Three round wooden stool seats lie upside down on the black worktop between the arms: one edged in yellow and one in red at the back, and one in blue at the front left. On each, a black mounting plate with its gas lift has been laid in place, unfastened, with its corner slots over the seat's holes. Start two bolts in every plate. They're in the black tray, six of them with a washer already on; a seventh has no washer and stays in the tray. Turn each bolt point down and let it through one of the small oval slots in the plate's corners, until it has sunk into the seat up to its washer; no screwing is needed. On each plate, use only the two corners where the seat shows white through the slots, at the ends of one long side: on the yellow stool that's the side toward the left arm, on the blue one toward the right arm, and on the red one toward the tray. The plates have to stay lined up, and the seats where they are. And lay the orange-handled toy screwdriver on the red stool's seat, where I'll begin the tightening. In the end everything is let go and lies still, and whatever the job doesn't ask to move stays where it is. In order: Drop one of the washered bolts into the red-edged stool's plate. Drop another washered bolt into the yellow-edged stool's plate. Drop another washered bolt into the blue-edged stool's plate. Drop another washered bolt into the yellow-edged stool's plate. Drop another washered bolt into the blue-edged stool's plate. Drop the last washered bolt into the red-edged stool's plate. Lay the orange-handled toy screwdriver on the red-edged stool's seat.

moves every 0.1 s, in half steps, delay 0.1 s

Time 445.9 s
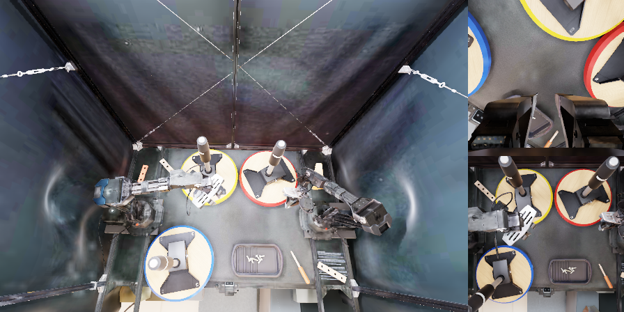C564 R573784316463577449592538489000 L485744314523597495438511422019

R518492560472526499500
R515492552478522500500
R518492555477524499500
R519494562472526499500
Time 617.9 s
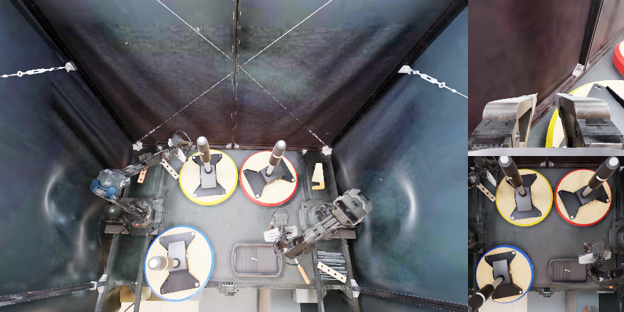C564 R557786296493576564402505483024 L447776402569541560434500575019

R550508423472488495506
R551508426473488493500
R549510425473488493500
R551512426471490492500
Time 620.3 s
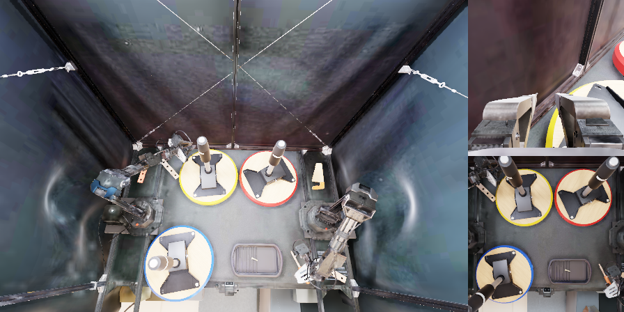C564 R589797241496600495410494457035 L447776402569541560434500575019

R511514500
R508512501
R508510501
R509510504
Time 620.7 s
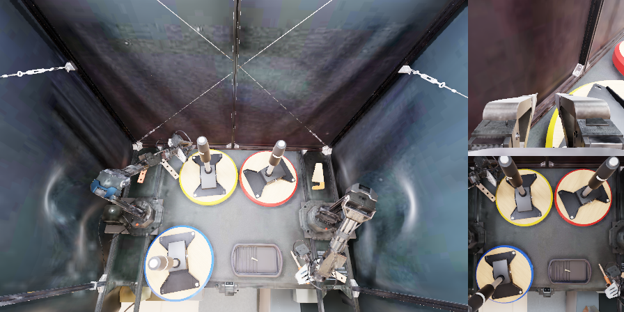C564 R590797240496600493410494456035 L447776402569541560434500575019

R510508502
R507508503
R504504502
hold
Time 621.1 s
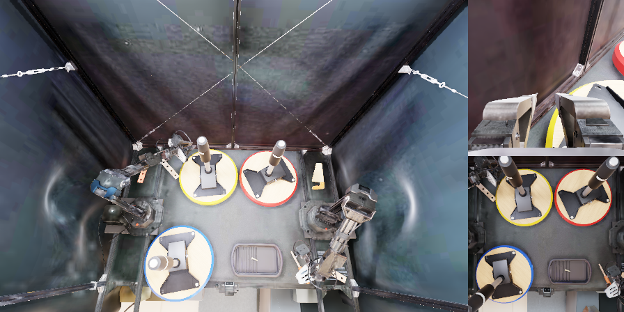C564 R591798240497600494410494456035 L447776402569541560434500575019

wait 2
R503516499502500496500
R506528496504500495500
R503524497504500495500
R501522498
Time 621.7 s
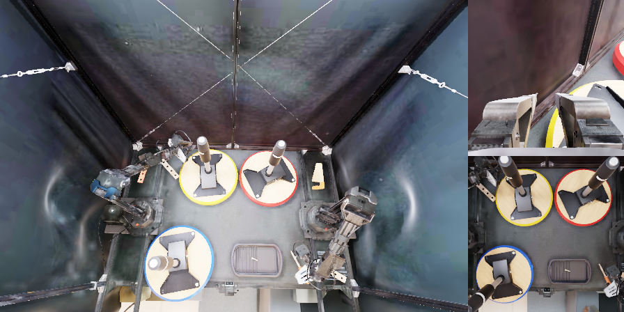C564 R591801240499600495410497457035 L447776402569541560434500575019

R499520497503498497500
R498518499
R497516501
R496514498503500499500
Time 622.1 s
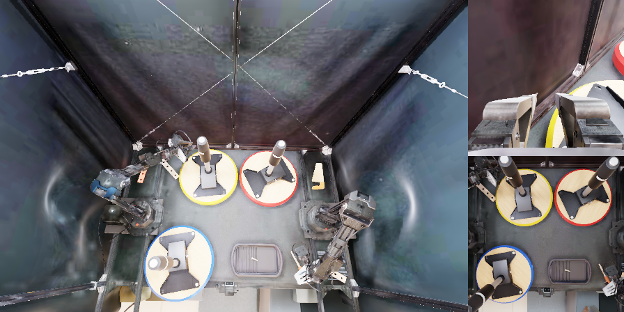C564 R592805240501600498410500457035 L447776402569541560434500575019

R496514500
R496512498
R496508498
R496506498
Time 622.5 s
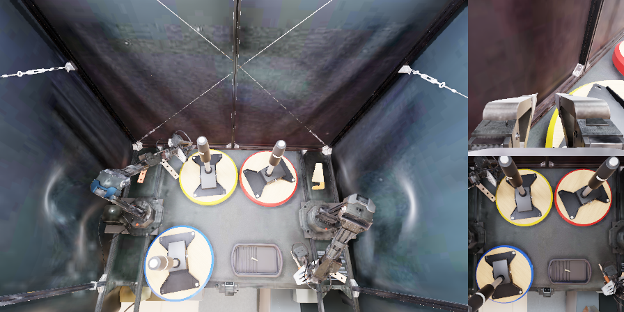C564 R592808240501600499410501457035 L447776402569541560434500575019

hold
hold
R497500501503500499464
R499498502500498500464
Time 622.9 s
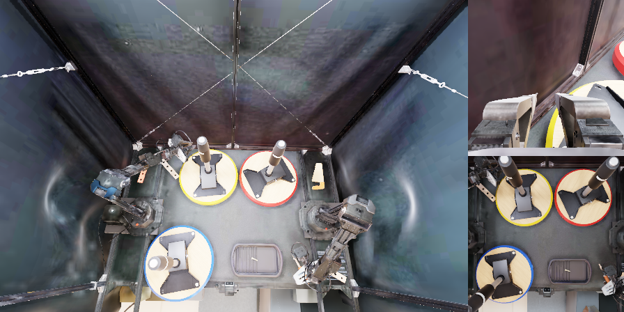C564 R592809240501600499410501457028 L447776402569541560434500575019

R498498499500500500478
R497496497499500502482
R496496498500500500482
R499498497500500500482
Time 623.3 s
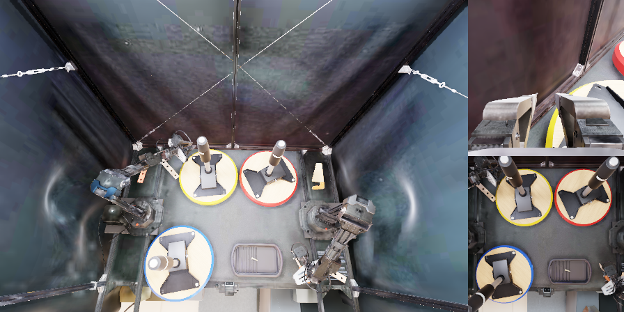C564 R592809241501600500410501456018 L447776402569541560434500575019

R497498497
R497498497
R497498497
R497498497
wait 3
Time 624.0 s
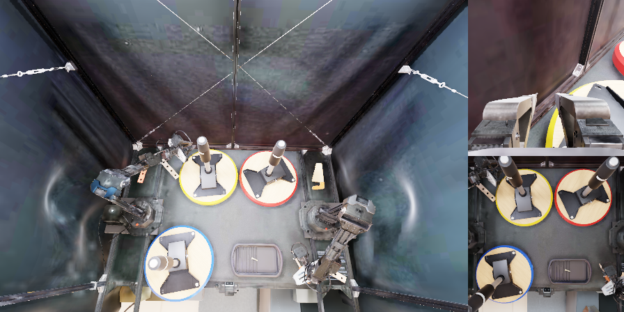C564 R592808240501600500410501456018 L447776402569541560434500575019

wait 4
R500492500
R500486500
R501470498
R499454497
R493442521497510501490
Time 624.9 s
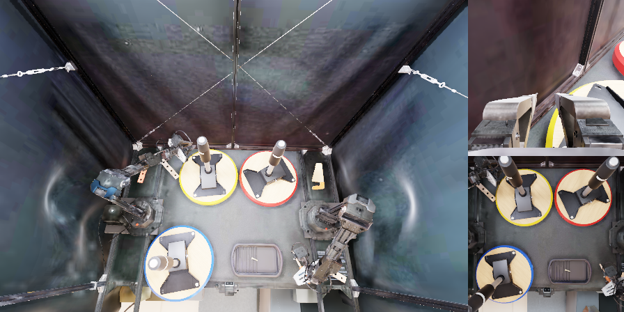C564 R592805240502600501410502456018 L447776402569541560434500575019

R484438543497522501490
R479448565500532500490
R480462578500536500490
R488478564503530499490
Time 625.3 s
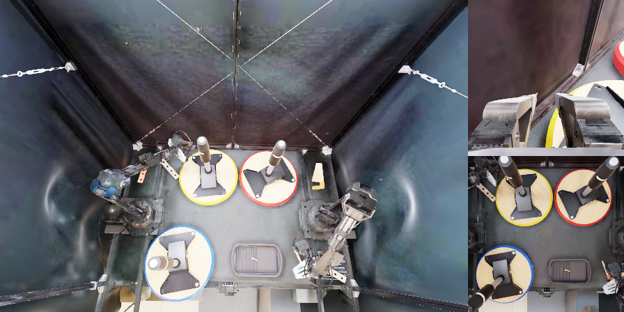C564 R588795247501600498405500468018 L447776402569541560434500575019

R487486566503530499490
R486488574503532499490
R488490564503528499490
R487492566503530499490
